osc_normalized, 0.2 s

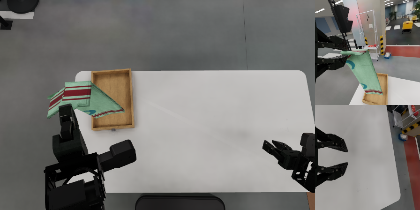R 441 -325 123, 53 15 -84, 0 -99 -17, 35. L 474 382 530, 78 34 -52, -54 -5 -84, 12. Camera 338 150 1099, 26 1 -97, 2 -100 0

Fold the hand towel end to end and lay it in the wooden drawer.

[0.000, 0.000, 0.000, 0.000, 0.000, 0.000, 0.25, 0.001, 0.083, -0.017, 0.000, 0.000, 0.000, 1.00]
